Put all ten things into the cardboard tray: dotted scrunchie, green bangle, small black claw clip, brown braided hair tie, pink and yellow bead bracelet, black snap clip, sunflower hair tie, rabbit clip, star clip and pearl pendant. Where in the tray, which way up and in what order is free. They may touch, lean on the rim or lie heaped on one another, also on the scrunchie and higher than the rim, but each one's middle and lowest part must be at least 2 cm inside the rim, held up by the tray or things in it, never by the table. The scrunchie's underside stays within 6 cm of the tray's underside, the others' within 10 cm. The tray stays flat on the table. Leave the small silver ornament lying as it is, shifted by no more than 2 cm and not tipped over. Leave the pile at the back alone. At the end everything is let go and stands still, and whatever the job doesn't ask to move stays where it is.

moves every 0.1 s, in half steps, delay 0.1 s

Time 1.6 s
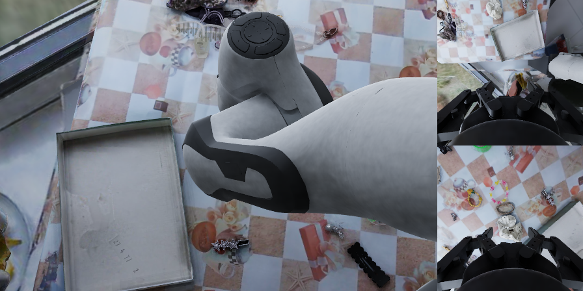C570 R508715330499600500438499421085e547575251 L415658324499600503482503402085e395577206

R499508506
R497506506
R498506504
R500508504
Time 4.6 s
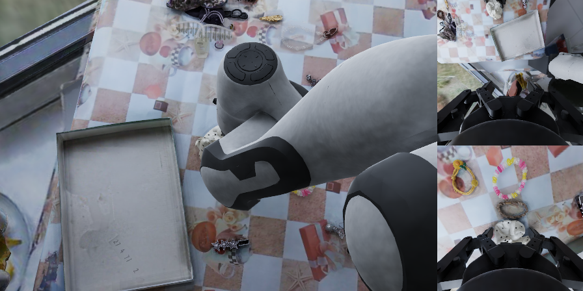C570 R509737333500600500457500410085e546587270 L415658324499600503482503402085e395577206

R500496500500500500460
R502498500500500500460
R502498500500500500460
R502498500500500500460
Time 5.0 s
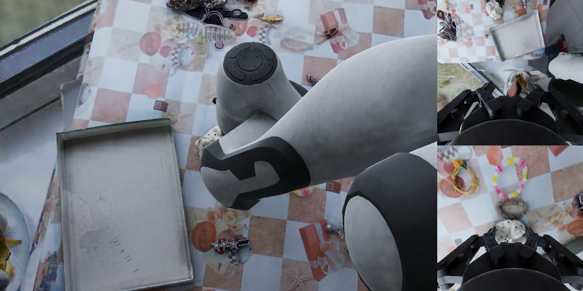C570 R508736334500600500457500410063e546587270 L415658324499600503482503402085e395577206

R503496494498500500460
R503496494498500500460
R503496494498500500460
R503496494
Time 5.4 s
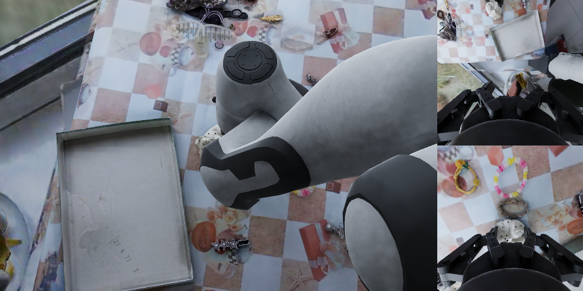C570 R508736334500600501457501410059e546587270 L415658324499600503482503402085e395577206

R503496494
R503496494
R503496494
R503496494
R501496494
R501496494
R500496496
R500496496
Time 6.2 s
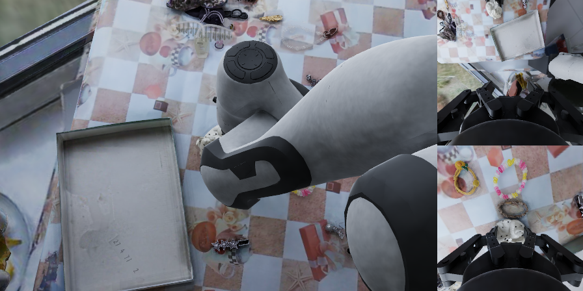C570 R509736333500600500457500410059e546586270 L415658324499600503482503402085e395577206

R500498496
R500498496
hold
hold
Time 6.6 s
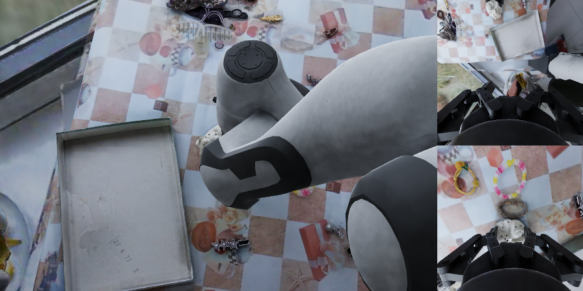C570 R509736333500600500457500410059e546586269 L415658324499600503482503402085e395577206

R500480500
R500460500
R490422499
R481388496502502500490
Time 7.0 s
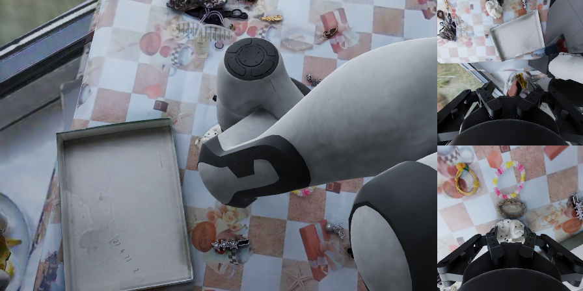C570 R508733333500600499457499410059e546585267 L415658324499600503482503402085e395577206

R436394487502506498490
R399410479504510498490
R358450470502514498490
R331482469502520500490
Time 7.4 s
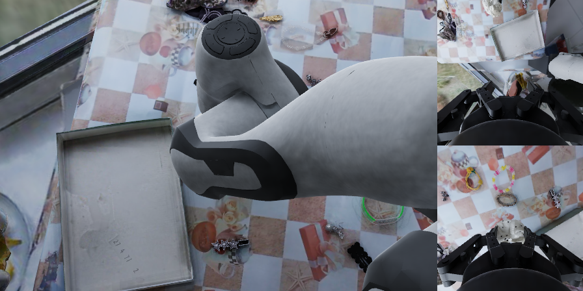C570 R499718331500600500456500410059e545579258 L415658324499600503482503402085e395577206

R318502474500522500490
R315510483498522500490
R320532492498520500490
R325550502498518500490
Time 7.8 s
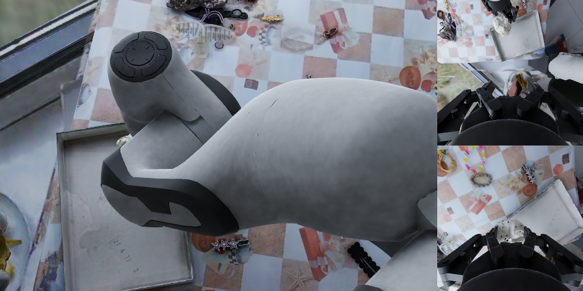C570 R474713323500600500448500415059e537579256 L415658324499600503482503402085e395577206

R369586513500516498490
R410616522500512496490
R453618531502508496490
R474610537502506498490
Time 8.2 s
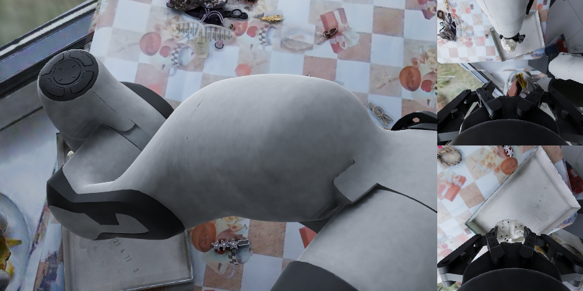C570 R455720319499600499443498418059e529585262 L415658324499600503482503402085e395577206

R482582536504506500490
R484560534506504499490
R481538528508502497490
R481526526508502497490
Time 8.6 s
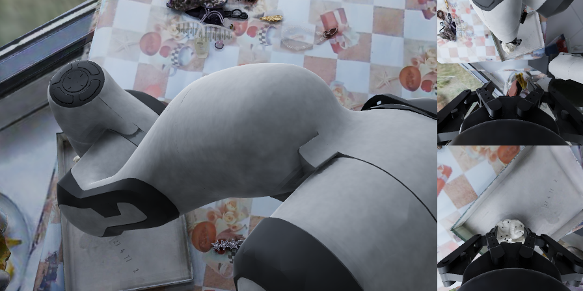C570 R455730320499600497442497419059e526591268 L415658324499600503482503402085e395577206

R481522524508502497490
R485522524508502497490
R487524524506502497490
R489524523506502497490
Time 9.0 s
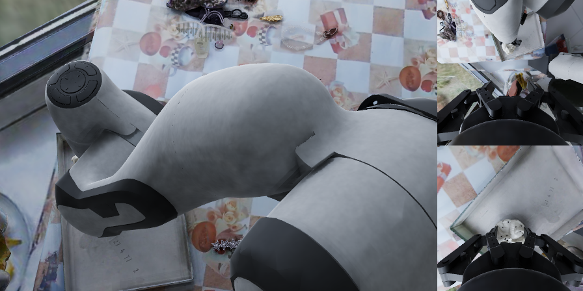C570 R454730320499600497442498419059e525592269 L415658324499600503482503402085e395577206

R488524519
R487520514
R491514507
R494506505
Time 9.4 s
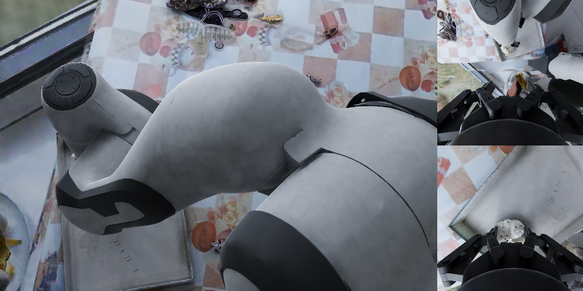C570 R453733323501600499441500419059e523594270 L415658324499600503482503402085e395577206

hold
R502494500
R504494498
R504496498
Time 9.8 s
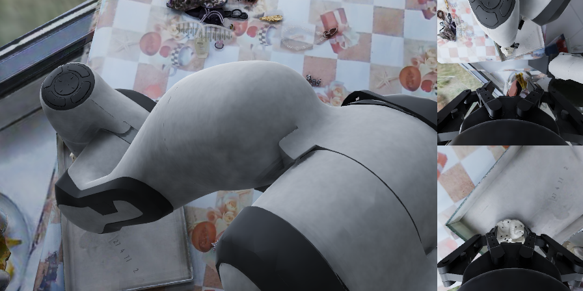C570 R452734323500600500441500419059e523595271 L415658324499600503482503402085e395577206

R504496498
R504496498
R504496498
R504496498
R504496498
R504496498
R504496498
R504496498
R504496498
R504496498
R504496498
R504496498500500500517
R504496498500500500517
R504496498500500500517
R504496498500500500511
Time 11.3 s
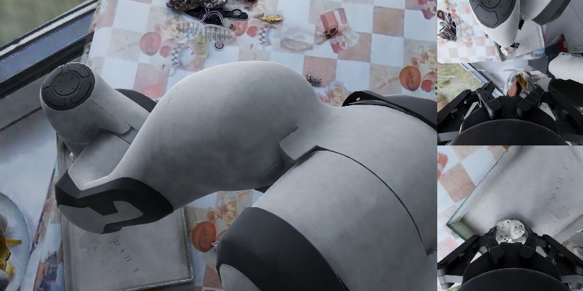C570 R452734323500600500441500419070e523595271 L415658324499600503482503402085e395577206

R502476498
R502456500
R508416497
R515382494
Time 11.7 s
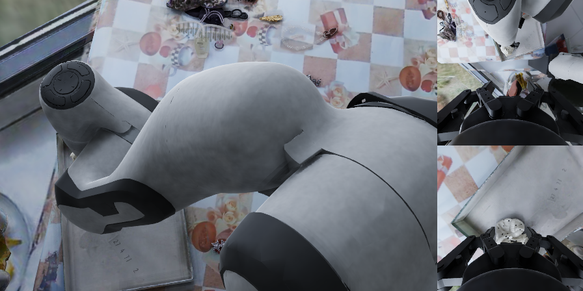C570 R453730324500600501441501419076e524592269 L415658324499600503482503402085e395577206

R563392487496498500500
R609416482496496500500
R656454474494494501494
R684484469494494501494
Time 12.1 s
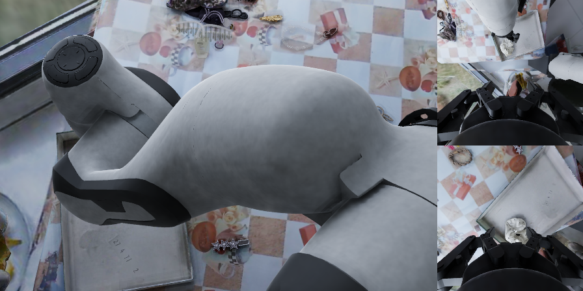C570 R461716325501600502442502419075e531584261 L415658324499600503482503402085e395577206

R688496469494492503491
R686500471496492502500
R680496473498492504492
R677492478498492504500
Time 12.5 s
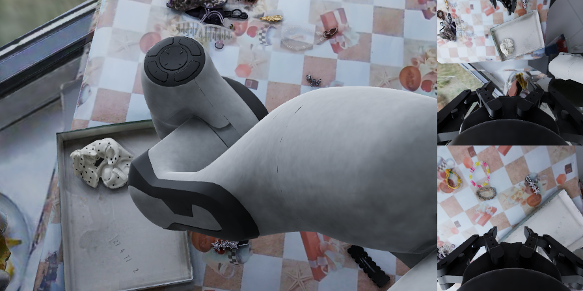C570 R491716322502600500444501417066e541576251 L415658324499600503482503402085e395577206

R677488480500490504492
R677488482500490504500
R675488484500490504493
R674488486500490504500
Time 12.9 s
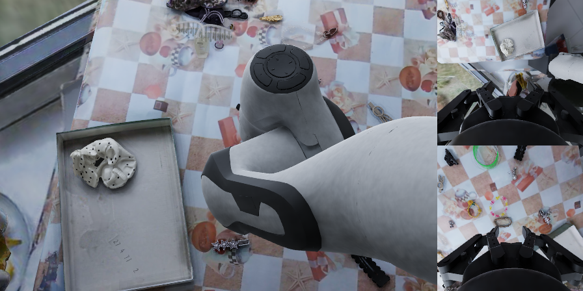C570 R521716319502600500448501415057e547572242 L415658324499600503482503402085e395577206

R672490489500492504493
R672490491502492504500
R670492493503492506493
R670494495503492506500
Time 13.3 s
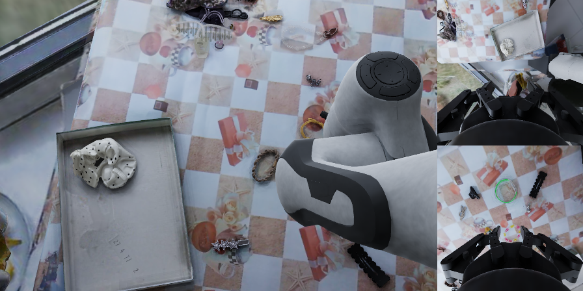C570 R550715317502600499452501412049e552570237 L415658324499600503482503402085e395577206

R641520498501494506500
R613548501500494504500
R561578507500494504500
R523604511498494504500
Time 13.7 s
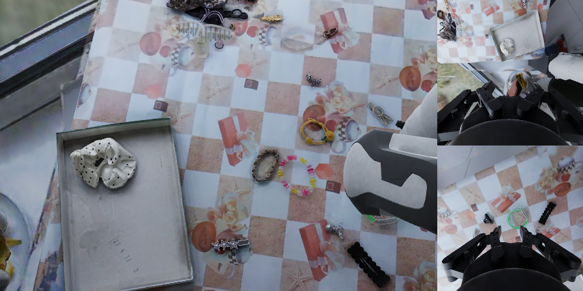C570 R573716314502600501453502412046e557570237 L415658324499600503482503402085e395577206

R502602516496494504500
R498592516496494502500
R500568520496496502500
R503548526
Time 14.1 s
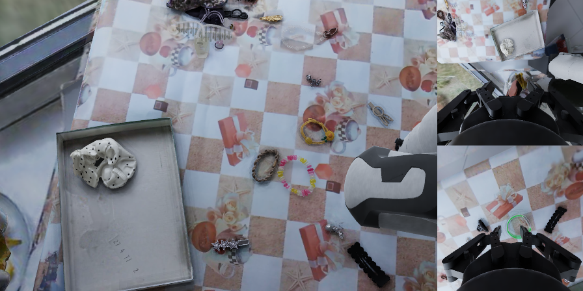C570 R574728312501600501454501411046e560574248 L415658324499600503482503402085e395577206

R505530530
R506520532
R505516530
R505514528
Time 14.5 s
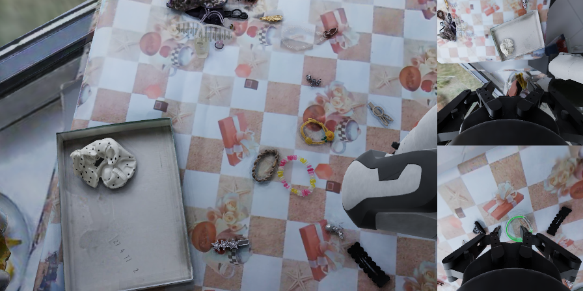C570 R574731313500600500454500411046e561575251 L415658324499600503482503402085e395577206

R505516526
R505516526
R504516522
R504516514
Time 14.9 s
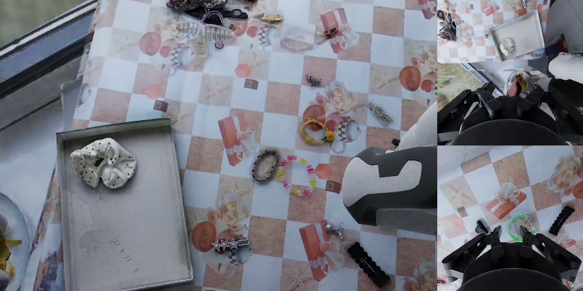C570 R574731315500600501455501411046e562576253 L415658324499600503482503402085e395577206

R501512506
R500504502
hold
R500492498
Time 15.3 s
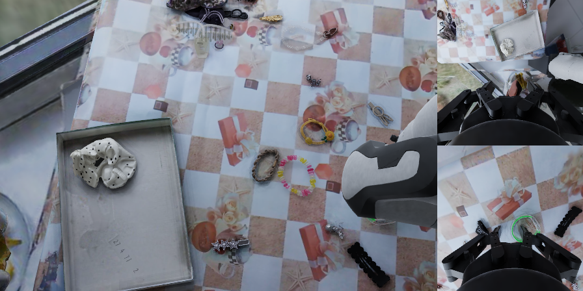C570 R575734316500600500456500410046e562578256 L415658324499600503482503402085e395577206

R500492496
R500492496
R500492496
R498492496
R498492496
R498492496
R498492496
R500492496
R500494496
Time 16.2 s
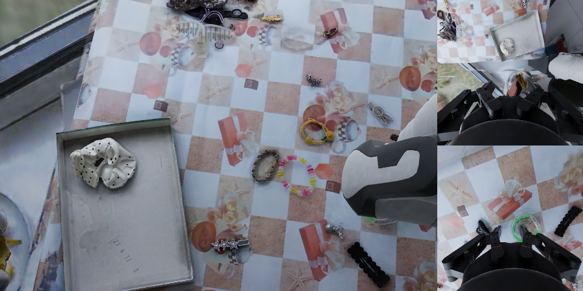C570 R575734317500600500456500410046e562578256 L415658324499600503482503402085e395577206

R497498494
R497500494
R497502494
R498502496
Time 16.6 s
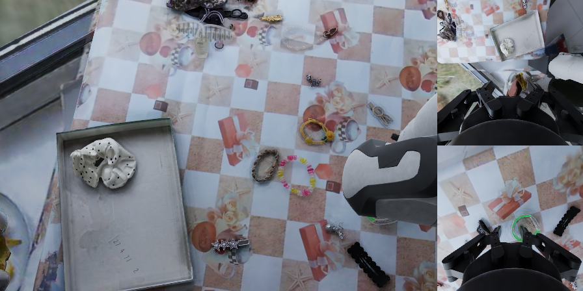C570 R575733316500600500456500410046e562577255 L415658324499600503482503402085e395577206

hold
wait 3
R500506504
R501510508
R501512506
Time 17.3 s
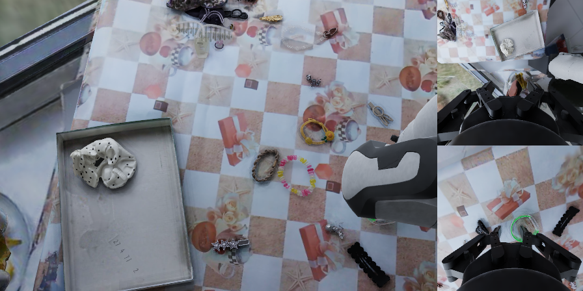C570 R575733316500600500456500410046e562577255 L415658324499600503482503402085e395577206

R501518508
R501524508
R501526508
R501532508
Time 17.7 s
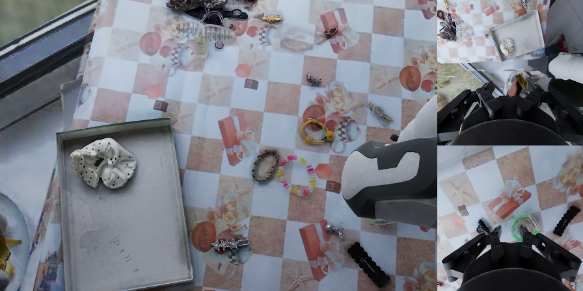C570 R575733316500600500456500410046e562577255 L415658324499600503482503402085e395577206

R501536508
R501540508
R503542508
R503542510
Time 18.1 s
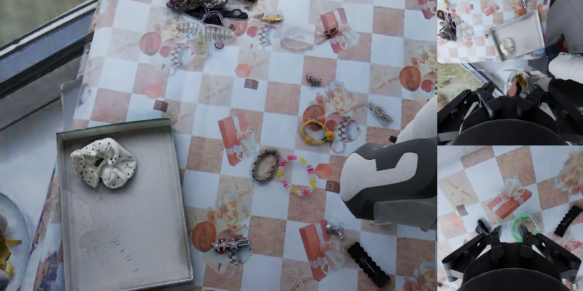C570 R574734316500600501456501410046e562578256 L415658324499600503482503402085e395577206

R503542510
R503540512
R504540514
R500500500
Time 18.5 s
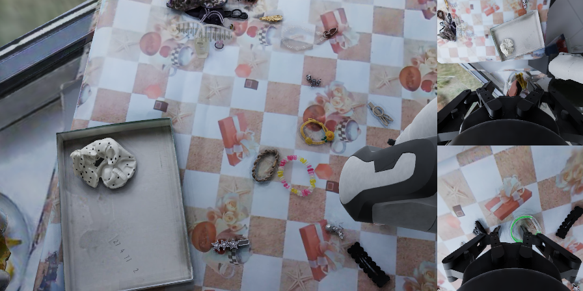C570 R574736316500600500456500410046e563579258 L415658324499600503482503402085e395577206

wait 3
R500494500
R500488500
R500488500
R500490500
R500494500500500500460
R500498498500500500460
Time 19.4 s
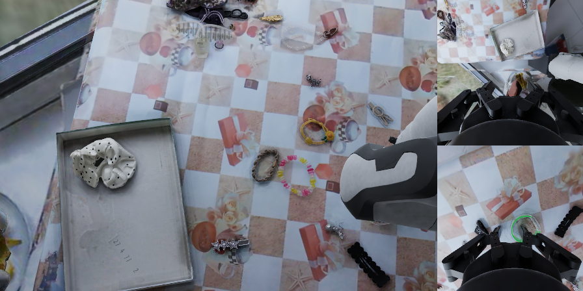C570 R574734316500600500456500410045e562578256 L415658324499600503482503402085e395577206

R498500496500500500460
R498500496500500500471
R500500498500500500486
R500500500500500500494
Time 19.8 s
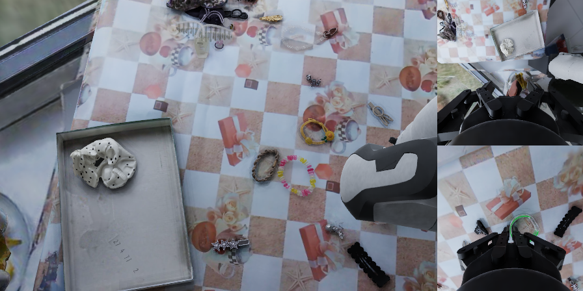C570 R574734316500600500456500410006e562578256 L415658324499600503482503402085e395577206

R500500502500500500494
R500498502500500500494
R498478500
R498458500
R472426497
R445398492
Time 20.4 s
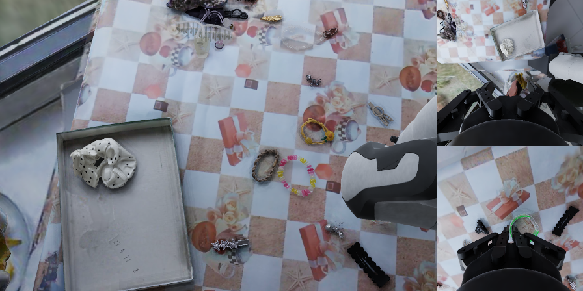C570 R574732316500600500456500410006e561576253 L415658324499600503482503402085e395577206

R395408480502504500494
R356426470504506500494
R332456459502508500494
R324482456502508500494
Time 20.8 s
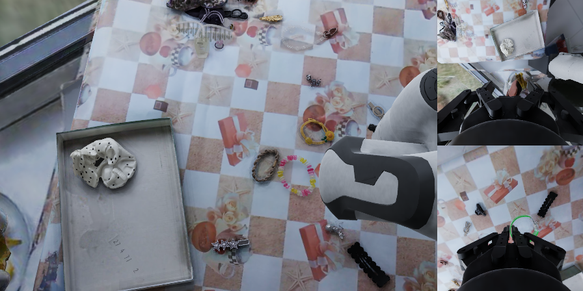C570 R559720314500600500455500411006e555571240 L415658324499600503482503402085e395577206

R328496457500510500494
R331502463500510500494
R333502469500510500494
R332500473500510500494
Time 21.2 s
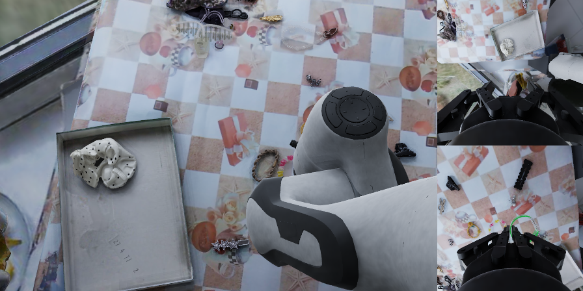C570 R532718307500600500451500413006e548570233 L415658324499600503482503402085e395577206

R330500477500512500494
R325500482500512502494
R319502484500510502494
R315510487498510502494
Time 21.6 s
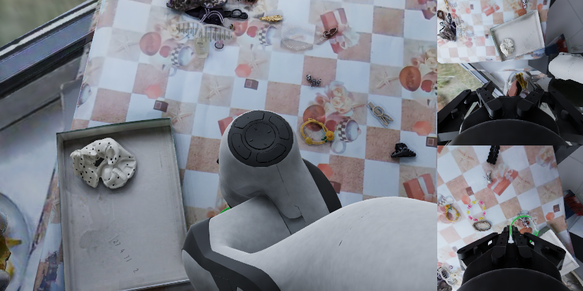C570 R507717300501600501446501416006e544570232 L415658324499600503482503402085e395577206

R313516487496508500494
R311522487494508501494
R312532489494508503494
R312542491494506503494
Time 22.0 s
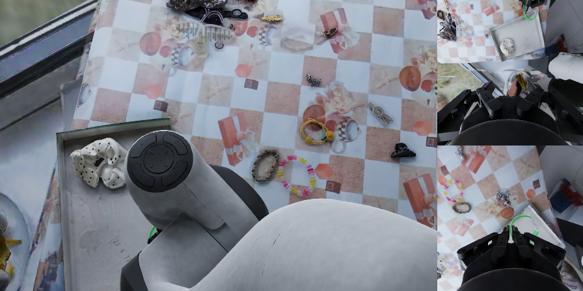C570 R481715295501600503443503418006e539572236 L415658324499600503482503402085e395577206

R341568496494506503494
R371590501494504501494
R419598511494504501494
R452596520494502501494
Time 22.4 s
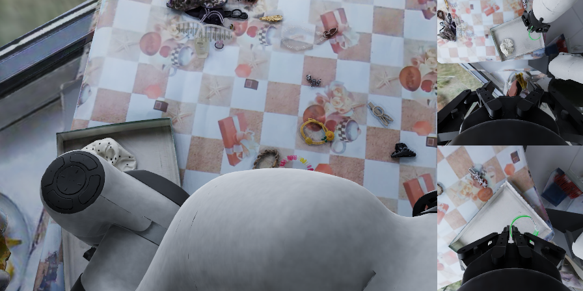C570 R459720290500600502441502419006e531577247 L415658324499600503482503402085e395577206

R471578525
R477558525
R478538523e469528530
R478526519e474522519
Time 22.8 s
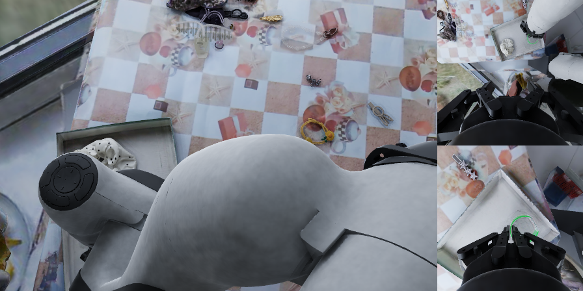C570 R457729291501600499440500420006e526582255 L415658324499600503482503402085e395577206

R478520517
R477518513
R479516512
R481518514
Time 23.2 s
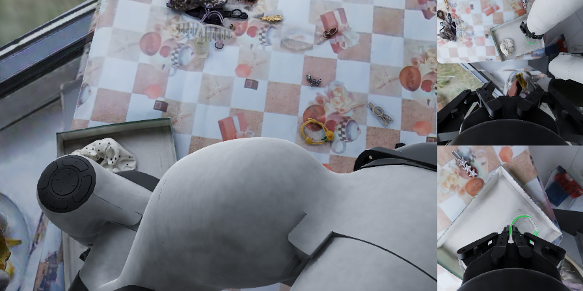C570 R457730291501600500441501419006e525583255 L415658324499600503482503402085e395577206

R483518512
R487518508
R490514503
R496508502
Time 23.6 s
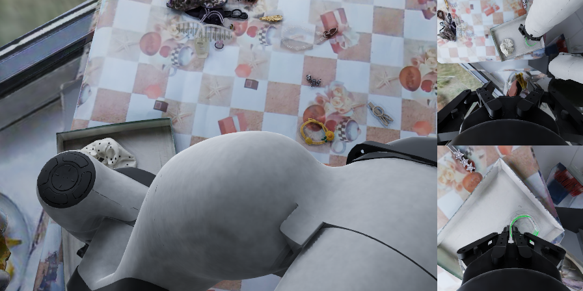C570 R455731293500600500440500420006e524584257 L415658324499600503482503402085e395577206

hold
R502496502
R502496500
R502496500502500500518
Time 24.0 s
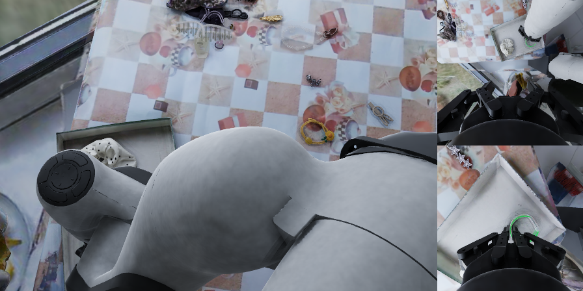C570 R454732293500600499440499420006e523585258 L415658324499600503482503402085e395577206

R504494500502500500518
R506474501502500500518
R510452501502500500506
R546422511502498500500
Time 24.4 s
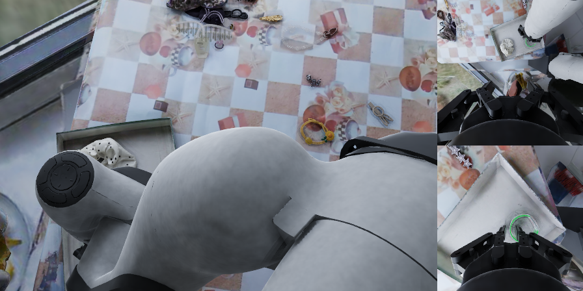C570 R454732293499600500440499420024e524584257 L415658324499600503482503402085e395577206

R580396517
R638406525498494498500
R682426528500492496500
R708456527500490496508
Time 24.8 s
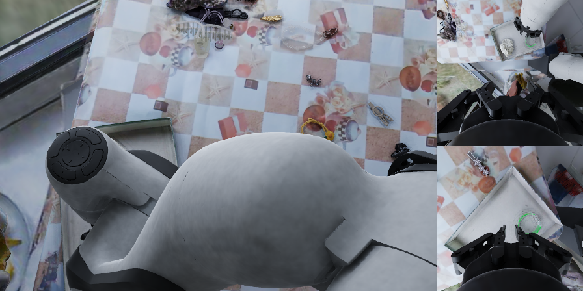C570 R461722299499600501441500419023e530579252 L415658324499600503482503402085e395577206

R714476522500490496508
R707486519498490498512
R700490522500490500505
R696492524500490502508
